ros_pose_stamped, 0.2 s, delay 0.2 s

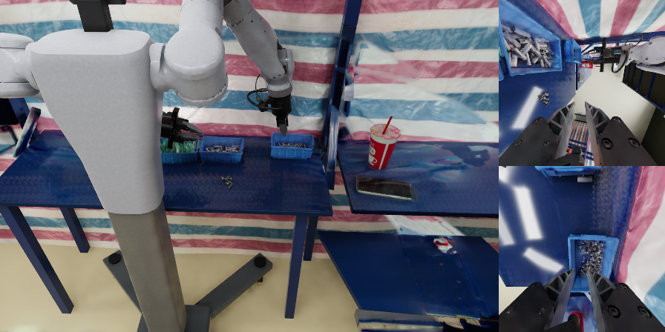R 352 -408 98, 0 -16 -99, 100 -5 1, 18. L 247 -139 147, -6 -96 -26, 2 -26 97, 17. Camera -695 -320 800, 78 2 -63, 3 -100 0
right_pose: {position: {x: 0.3518, y: -0.4075, z: 0.0979}, orientation: {x: 0.724, y: 0.685, z: -0.056, w: 0.060}}
right_gripper: {position: 0.0181}
left_pose: {position: {x: 0.2468, y: -0.1393, z: 0.1469}, orientation: {x: 0.793, y: -0.009, z: -0.028, w: 0.608}}
left_gripper: {position: 0.0166}

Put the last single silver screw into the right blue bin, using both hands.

right_pose: {position: {x: 0.3471, y: -0.4081, z: 0.1263}, orientation: {x: 0.728, y: 0.681, z: -0.056, w: 0.066}}
right_gripper: {position: 0.0169}
left_pose: {position: {x: 0.2467, y: -0.1394, z: 0.1471}, orientation: {x: 0.794, y: -0.009, z: -0.028, w: 0.608}}
left_gripper: {position: 0.0165}
